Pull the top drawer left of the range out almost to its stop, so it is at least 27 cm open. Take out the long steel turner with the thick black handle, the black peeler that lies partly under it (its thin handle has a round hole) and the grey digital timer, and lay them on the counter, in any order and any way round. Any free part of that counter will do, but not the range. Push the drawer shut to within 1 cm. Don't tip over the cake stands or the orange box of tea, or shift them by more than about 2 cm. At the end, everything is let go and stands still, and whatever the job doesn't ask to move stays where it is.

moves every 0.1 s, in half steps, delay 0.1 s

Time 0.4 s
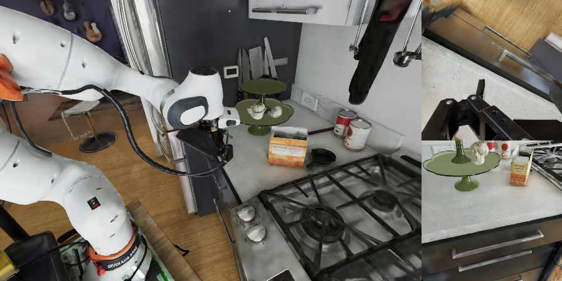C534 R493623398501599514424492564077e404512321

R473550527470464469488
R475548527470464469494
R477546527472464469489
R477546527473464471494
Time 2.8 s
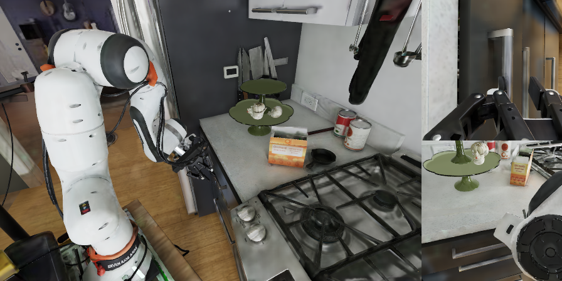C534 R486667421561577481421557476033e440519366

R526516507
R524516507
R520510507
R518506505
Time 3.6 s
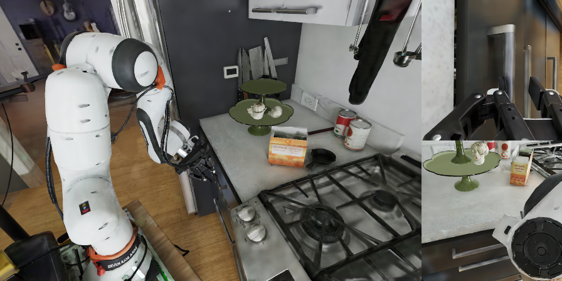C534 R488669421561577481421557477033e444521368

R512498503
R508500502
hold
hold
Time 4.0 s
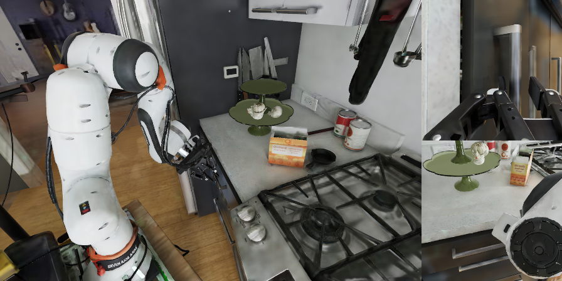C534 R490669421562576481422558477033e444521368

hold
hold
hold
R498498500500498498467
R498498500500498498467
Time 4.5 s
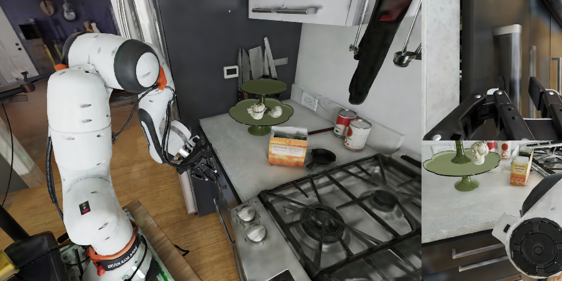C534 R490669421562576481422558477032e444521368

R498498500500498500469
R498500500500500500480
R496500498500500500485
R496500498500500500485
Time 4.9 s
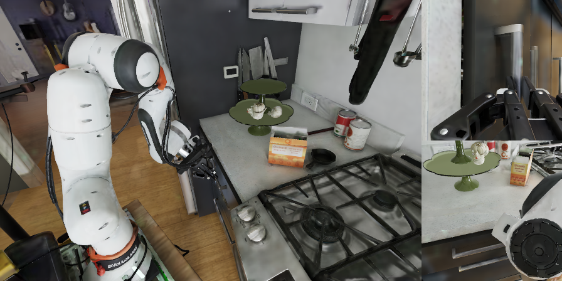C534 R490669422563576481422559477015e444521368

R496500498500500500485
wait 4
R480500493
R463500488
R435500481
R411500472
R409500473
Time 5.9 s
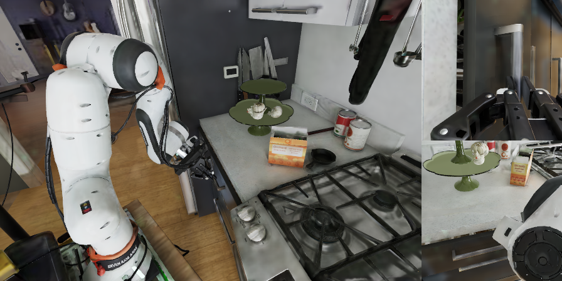C534 R487669421564575481423560477015e442521368

R396500469
R392500467
R404500471
R402500471
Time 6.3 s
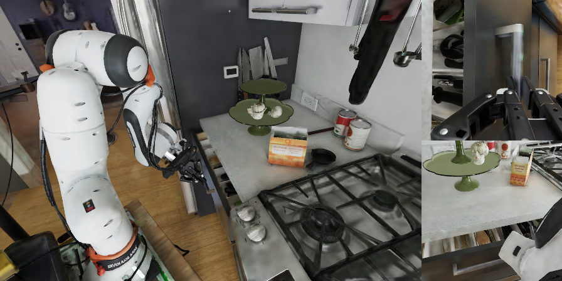C534 R474669417564575481423560477015e436519368

R400500471
R413500474
R407500473
R402500471
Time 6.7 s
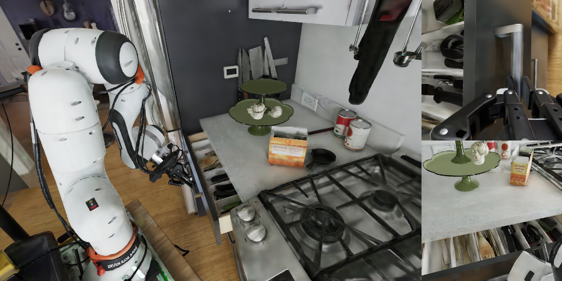C534 R462669413564575481423560477015e431517367

R413500474
R407500473
R405500473
R415500474
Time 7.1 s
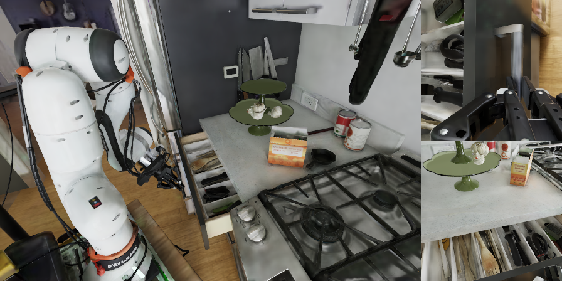C534 R451669410564575481423560477015e426516367

R417500476
R425500478
R435500481
R443500485
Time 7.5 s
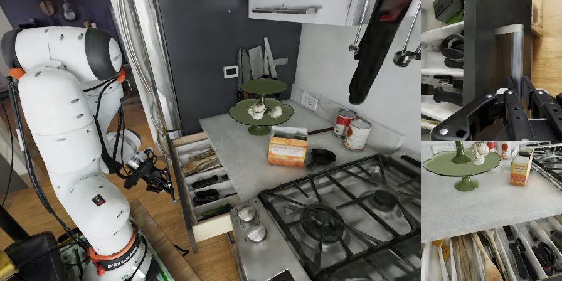C534 R440669407564575482423560477015e422515366

R453500486
R461500490
R466500492
R468500492
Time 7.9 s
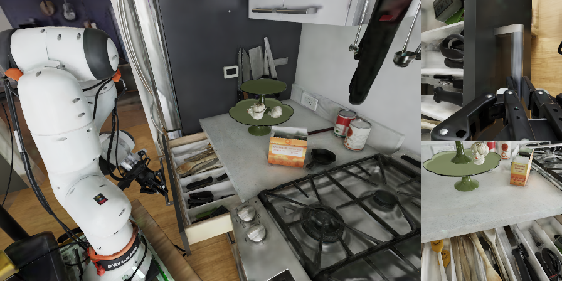C534 R434669405564575482423560477015e420515366

R468500492
R468500492
R470500492
R474500493
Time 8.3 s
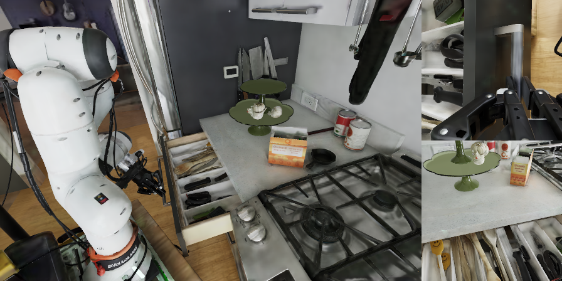C534 R432669404564575482423560477015e419515366

R480500495
R484500497
R488500497
R488500497
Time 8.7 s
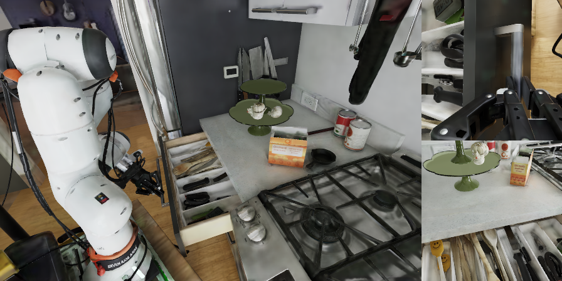C534 R431669404564575482423560477015e419515366

R488500499
R492500498
R496500500
hold
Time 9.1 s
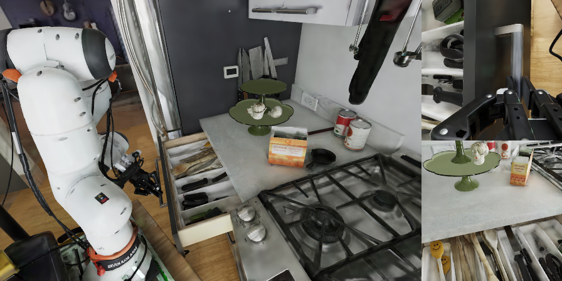C534 R429669403563575482423559477015e419515366

R504500502
R504500502
R504500502
R504500502
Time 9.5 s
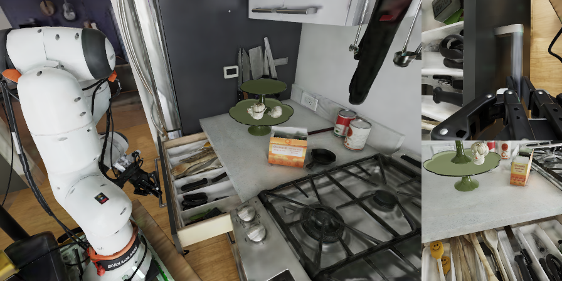C534 R428669403563575481423559477015e418515366

R504500502
R504500502
R504500502
R504500502
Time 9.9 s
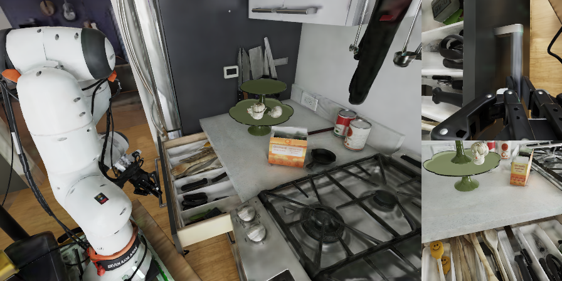C534 R429669403563576481422559477015e418515366

R504500502
R504500502
hold
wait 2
R500500502500498500514
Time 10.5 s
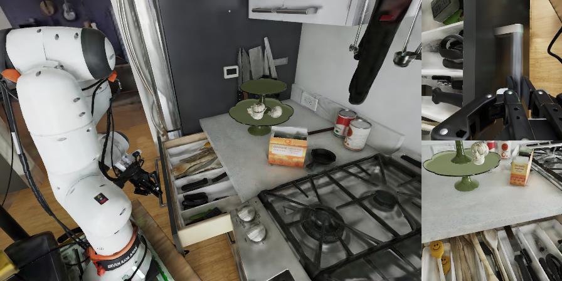C534 R429669403562576481422559477015e419515366

hold
R498498500500498500523
R496496498500500498516
R482476495502500498507
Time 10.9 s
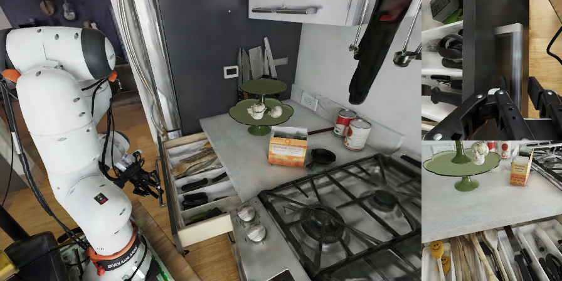C534 R429669403562576481422558477038e418515364

R470456492
R463434490508510502500
R466416492514520501500
R482414497522530501500
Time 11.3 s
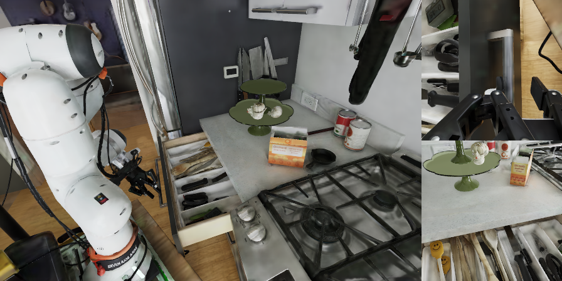C534 R425666402558578477418555481038e413513359

R496422500526534501500
R506434500526538505500
R510444498524542507500
R520456499525544511500
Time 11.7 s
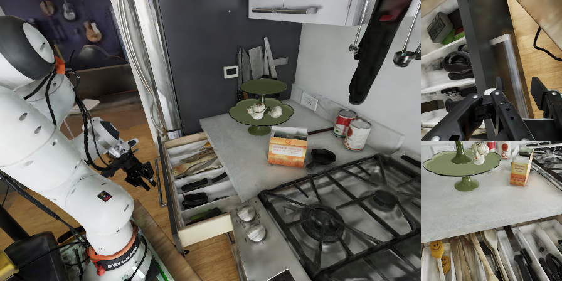C534 R424654403550583476415553506038e400511339

R524466503523544511500
R542480508521546513500
R557492513519546513500
R571502518519546515500
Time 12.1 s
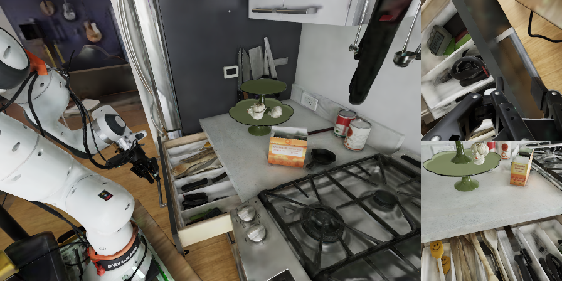C534 R429650405541588477416546528038e398512331

R577510520517548515500
R553512511511536513500
R549516514509536514500
R549518522511538515500
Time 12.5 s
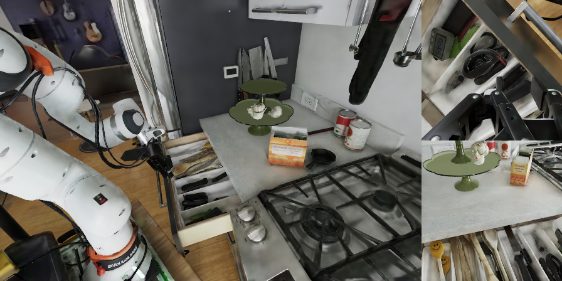C534 R444649409531593480422537551038e399512334

R535516520507532514500
R541518526509536516500
R548520532511540517500
R533520526507534516500
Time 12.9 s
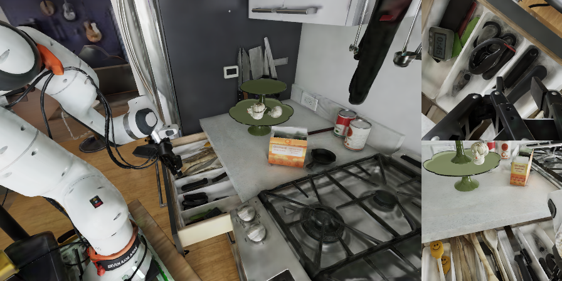C534 R453649412524596484429528565038e403511338

R542526530509538518500
R544532536511542519500
R544542544513548519500
R542554546515552521500
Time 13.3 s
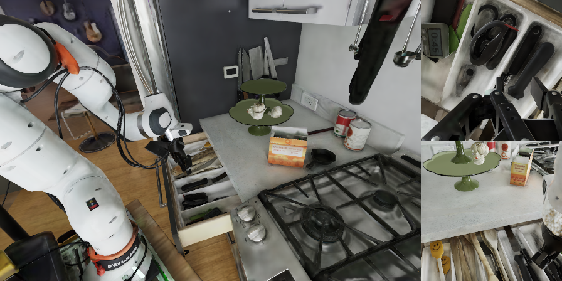C534 R462650416518598489438520576038e409510342

R522552537509540520500
R508558534507536520500
R496560534505534518500
R492558532505532516500
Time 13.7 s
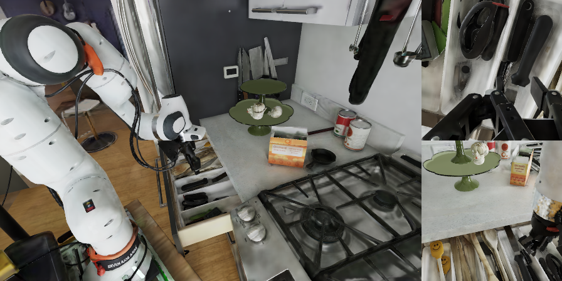C534 R469654420510599495452509587038e418511349

R490556531505528516500
R485546523501522514500
R485542519499520512500
R485538517499518512500
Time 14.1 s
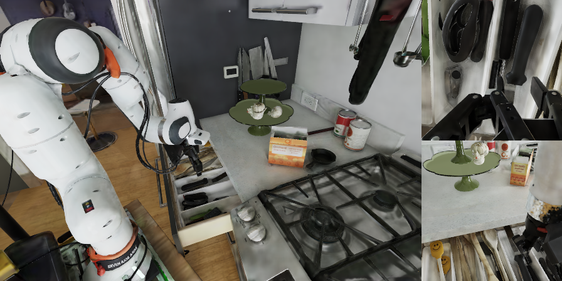C534 R471659423506600499460504592038e424512353

R485536517499518512500
R485538515499518512500
R485538515499518512500
R483540515499518512500
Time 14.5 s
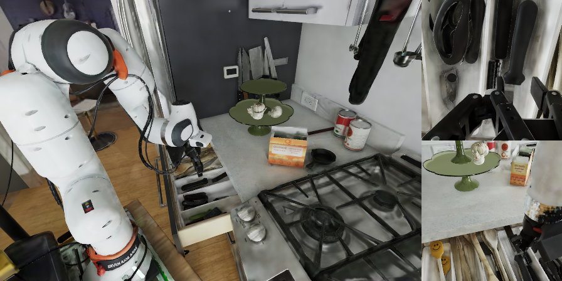C534 R472661425505600501465500594038e428513355

R483534513499514510500
R481530511497512510500
R478526507494510508500
R478522507494510508500
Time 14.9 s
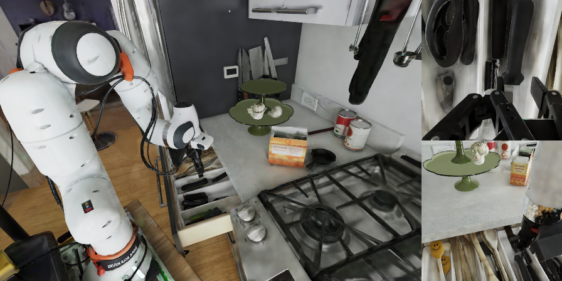C534 R472663426504600503468499595038e430513357

R478522505494508508500
R478520505494508508500
R478520505494506508500
R482514505496504506500
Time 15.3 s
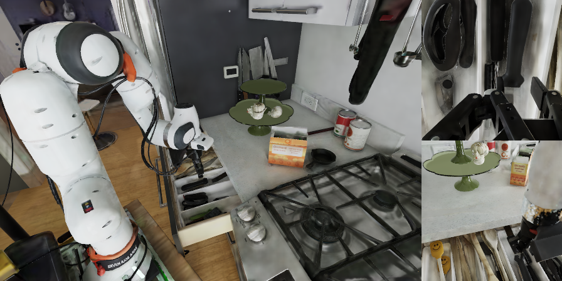C534 R471665426502600502470499596038e431514357

R486506503
R492500500
R496496498
R498494496
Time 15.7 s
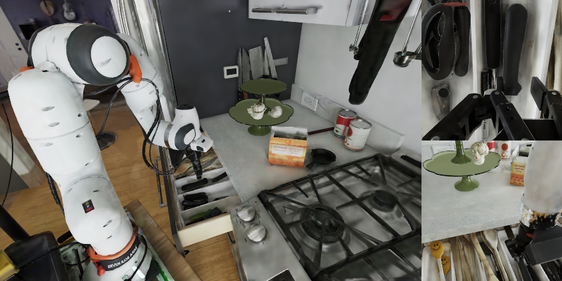C534 R469667427500600501472499596038e433515359

R500494496
R500496496
R502494496
R502494496
R502494496
R502496496
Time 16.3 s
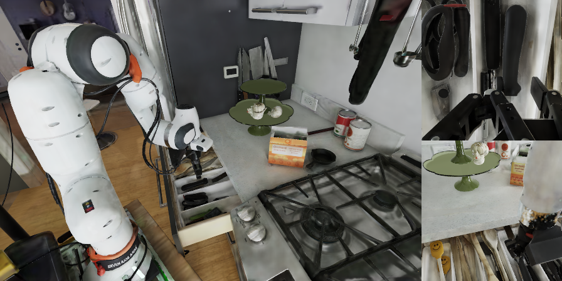C534 R469666427500600501472499596038e433515359

R500498496
R500498496
R498500496
R498500496
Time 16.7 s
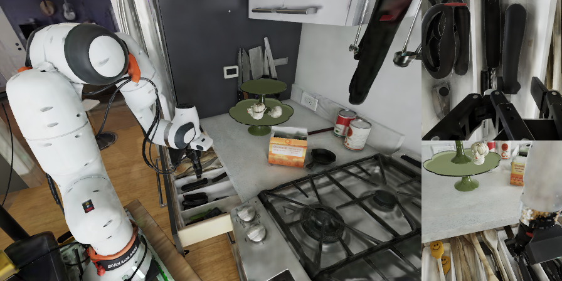C534 R469666427500600501472499596038e433514359

R498502496
hold
hold
hold
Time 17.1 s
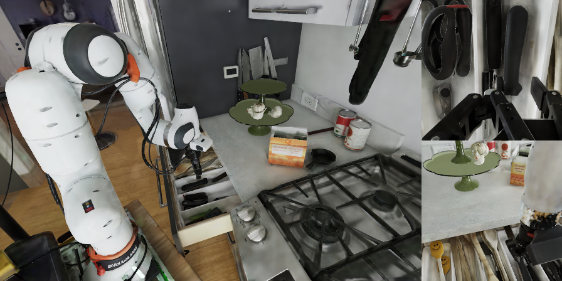C534 R469666426500600500472500596038e432514359

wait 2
R500516502
R496532502
R498548504
R500558506
R502554508
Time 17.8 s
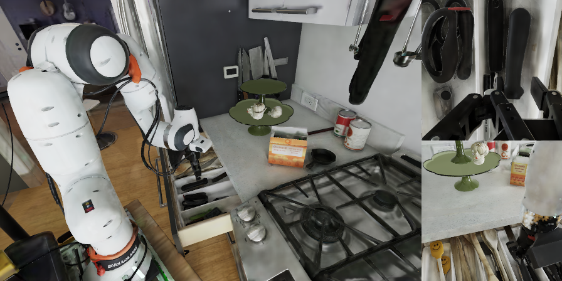C534 R468669426500600500471500596038e434515360

R504552510
R507546512
R509540514
R509534516
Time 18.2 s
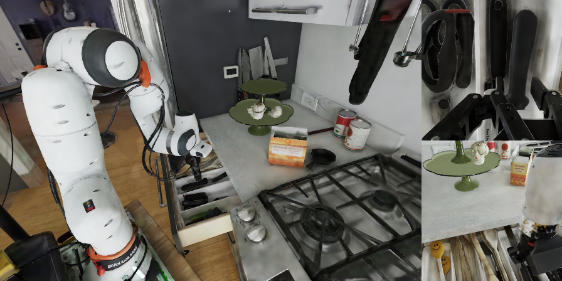C534 R468674425500600500471500596038e438517363

R509534518
R509534518
R509536516
R507536516
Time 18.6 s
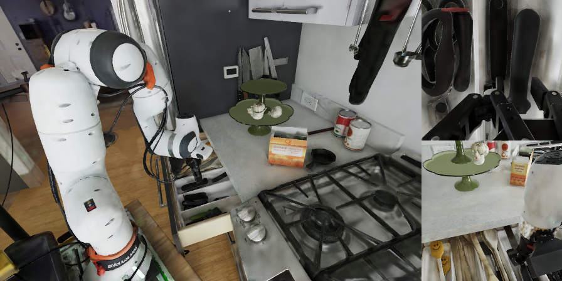C534 R468676425500600500471500596038e440518364

R507530514
R507524514
R509520514
R509518514
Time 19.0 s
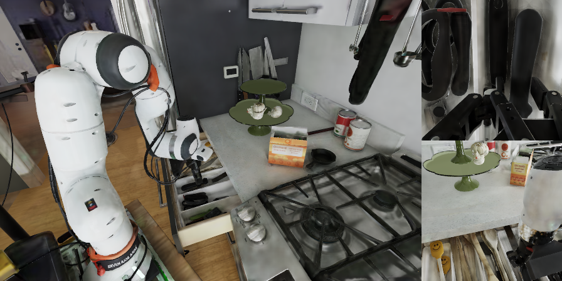C534 R468678425500600500471500596038e441519366

R509516514
R507516512
R502512508
R502508506
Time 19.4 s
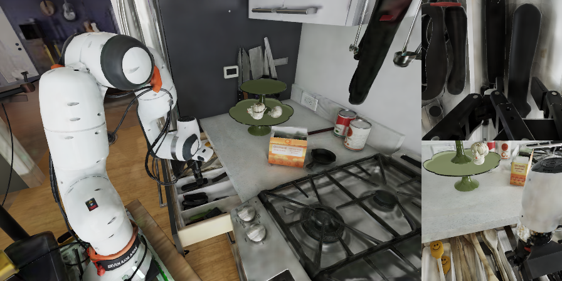C534 R469679426500600500472500596038e443520367

hold
hold
R500496498
R500496498
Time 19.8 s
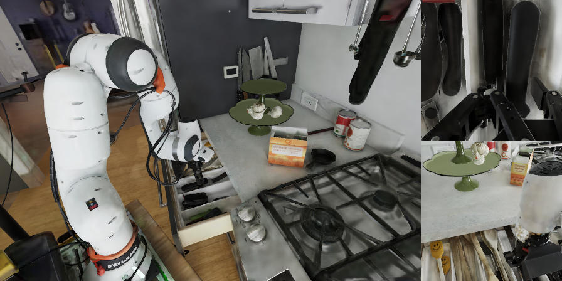C534 R469680427500600501472499596038e444521368

R500496498
R500496498
R500496498
R500496498
R500496498
R500496498
R500496498498502500462
R500496498498502500462
R498496498498502500465
R498496496498500500474
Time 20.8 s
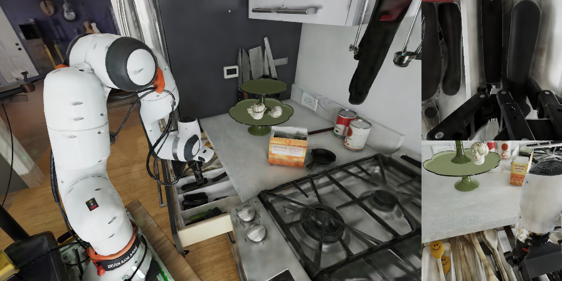C534 R469680427500600501472499596026e444521368

R498496496498500500474
R500496496498500500474
R500498496
R500498496
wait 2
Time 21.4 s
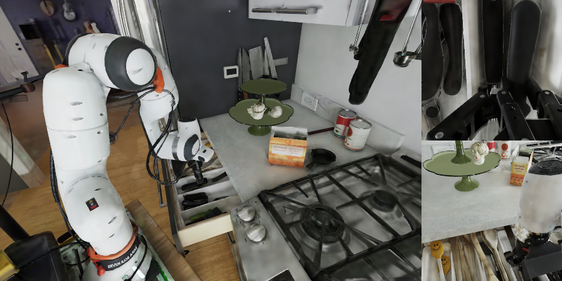C534 R469680427500600500472500596026e443521368

R498484498500500504490
R496470498498500508490
R492442498497500520490
R492418498496498530490
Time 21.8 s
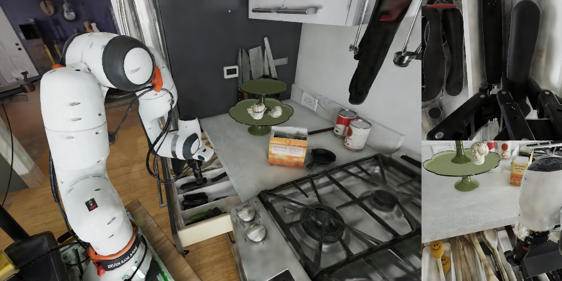C534 R468677426496600498474501597026e441519365

R494400500496496536490
R498392502496494540490
R498408504498494534490
R498426508499494530490
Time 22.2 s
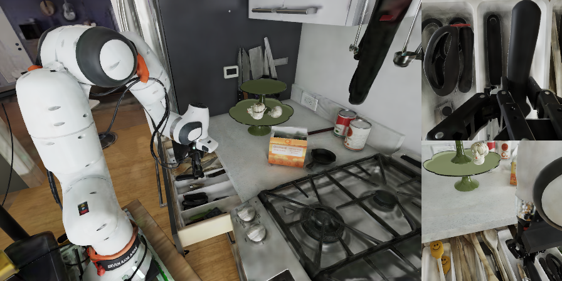C534 R466662425478597493475501597026e436515359

R500458508501496520490
R502482510503496512490
R504498510504496508490
R504502510504498506490
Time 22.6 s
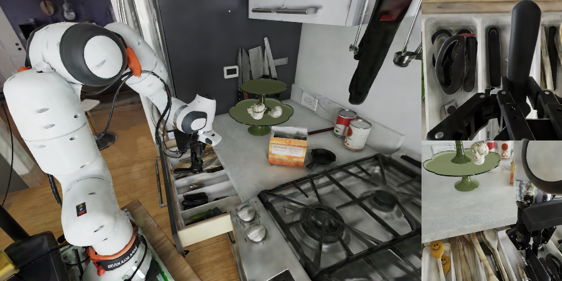C534 R465657425472596492474501596026e433514357

R504502510504498506490
R506502510504498506490
R506502510504498504490
R506504510
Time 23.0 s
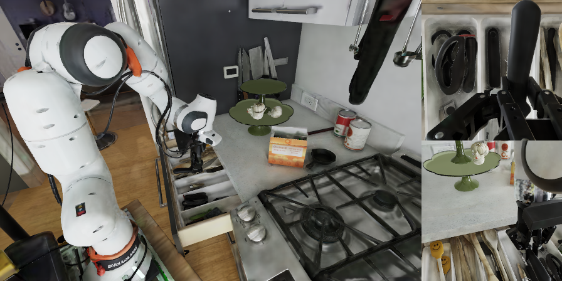C534 R466656425471595493473499596026e434514357

R502506508
R500506506
R498504504
hold
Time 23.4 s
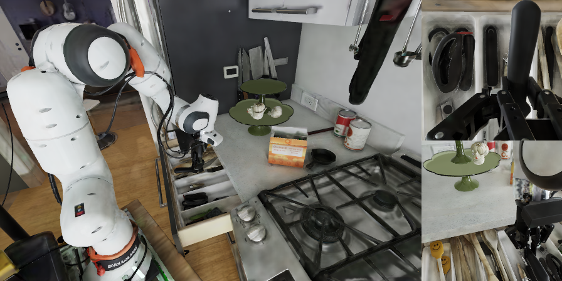C534 R466657426470595493473498596026e435514358

hold
hold
hold
R484494493
R467488488
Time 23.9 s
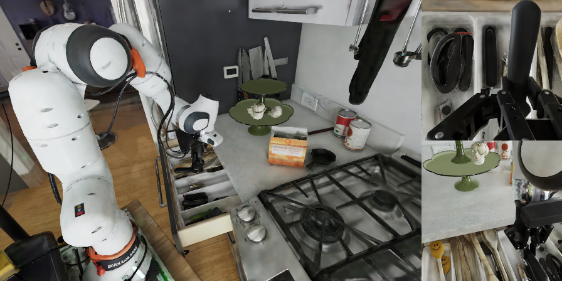C534 R466657426469595493473498596026e435514358

R441480479500500500490
R420472468
R414466460498498500490
R410462454
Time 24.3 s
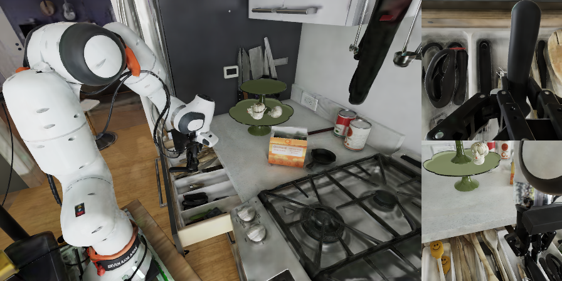C534 R458656426466594494473496596026e431514357

R409460450
R409460448498500496490
R436468455
R438470455
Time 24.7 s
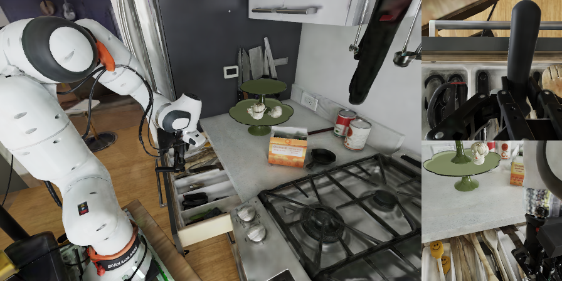C534 R444652423464593493473497596026e419511352

R434470455
R420468454498500496490
R438474459
R440466459500496492490
